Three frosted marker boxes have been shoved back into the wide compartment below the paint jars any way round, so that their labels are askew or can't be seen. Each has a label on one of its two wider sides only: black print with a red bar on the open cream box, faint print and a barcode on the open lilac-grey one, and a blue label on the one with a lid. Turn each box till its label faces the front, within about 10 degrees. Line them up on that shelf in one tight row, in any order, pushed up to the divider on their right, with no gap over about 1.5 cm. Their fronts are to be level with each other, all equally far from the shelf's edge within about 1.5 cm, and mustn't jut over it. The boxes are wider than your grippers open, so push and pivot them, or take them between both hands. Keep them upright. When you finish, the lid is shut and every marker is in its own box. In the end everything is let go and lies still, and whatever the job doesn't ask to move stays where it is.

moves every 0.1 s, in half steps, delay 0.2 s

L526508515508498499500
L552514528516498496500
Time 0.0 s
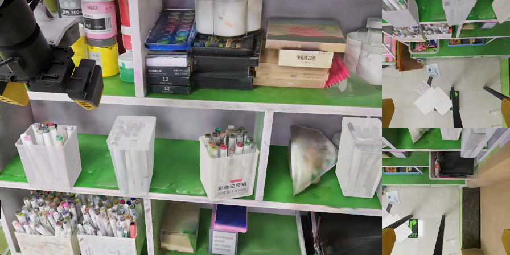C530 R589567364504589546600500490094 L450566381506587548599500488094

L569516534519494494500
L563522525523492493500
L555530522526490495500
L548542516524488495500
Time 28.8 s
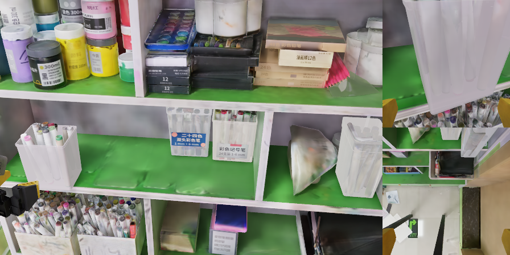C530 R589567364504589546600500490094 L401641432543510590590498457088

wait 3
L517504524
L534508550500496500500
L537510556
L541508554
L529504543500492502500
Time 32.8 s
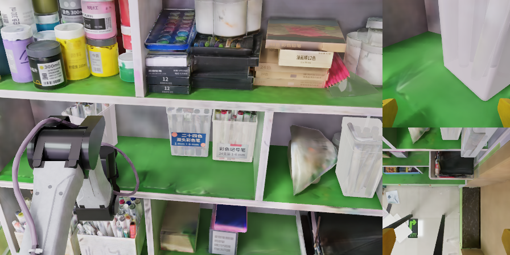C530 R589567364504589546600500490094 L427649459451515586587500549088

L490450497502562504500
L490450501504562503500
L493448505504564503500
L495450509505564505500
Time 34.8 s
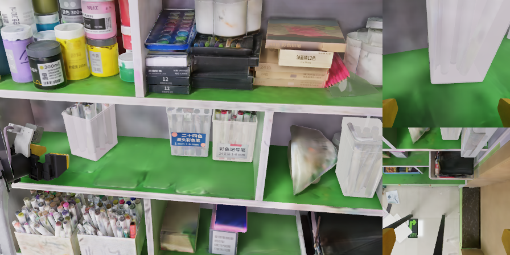C530 R589567364504589546600500490094 L411644462556519580583490445088

L509490495511512507500
L506496497509508505500
L504498498507504505500
L502498498504502503500
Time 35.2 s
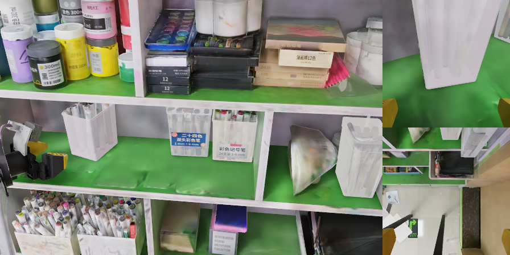C530 R589567364504589546600500490094 L412642462563517576577494437088

hold
hold
hold
hold
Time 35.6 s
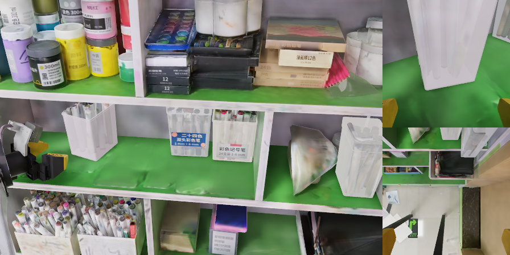C530 R589567364504589546600500490094 L412642462564517575576496436088

hold
hold
L519504522500502500500
L538506546502502498500
L546506563
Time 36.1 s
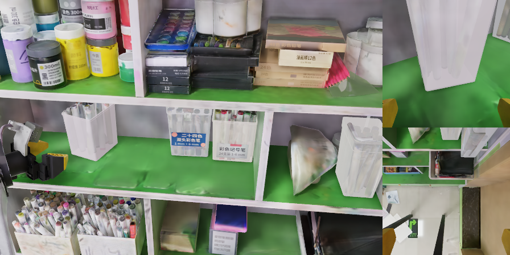C530 R589567364504589546600500490094 L412642462564516575576497435088

L561510569500502496500
L561508571
L548504549497498494500
L537504524497496494500
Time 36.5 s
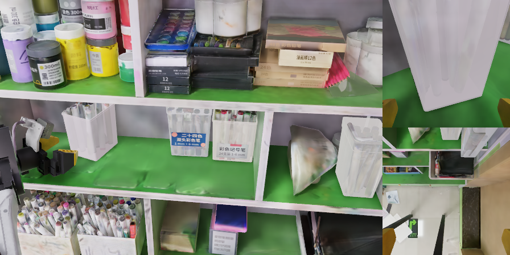C530 R589567364504589546600500490094 L418643470566514573574500433088

L544502497497494494500
L559508475493492495500
L578504464487492493500
L589474471493494495500
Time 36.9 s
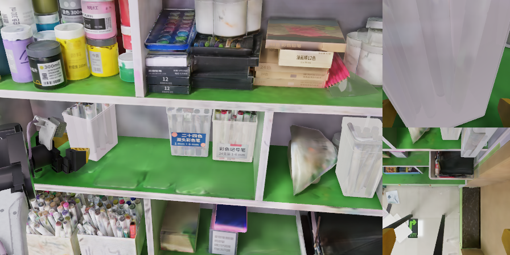C530 R589567364504589546600500490094 L424645472566511574574503433088

L593454485498494498500
L589456489498494498500
L584456496500492498500
L583458500500490498500
